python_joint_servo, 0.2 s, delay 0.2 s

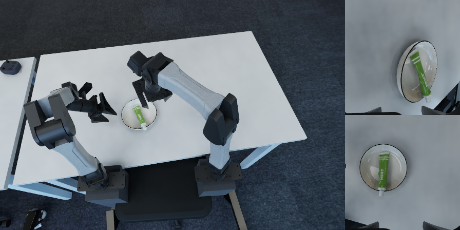R joints 45 102 104 -74 8 22, 254 -5 232, 30 11 -95, 37 -93 1, 73. L joints 18 103 61 -46 43 6, 286 224 86, 24 -64 -73, 10 -73 68, 68. Camera -176 -42 916, 48 -3 -88, -7 -100 0
right.servo_j([0.779, 1.783, 1.814, -1.300, 0.133, 0.383])
right.gripper.move(0.073)
left.servo_j([0.317, 1.799, 1.058, -0.797, 0.755, 0.104])
left.gripper.move(0.068)

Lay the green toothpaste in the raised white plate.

right.gripper.move(0.074)
left.servo_j([0.345, 1.753, 1.137, -0.882, 0.776, 0.190])
left.gripper.move(0.074)
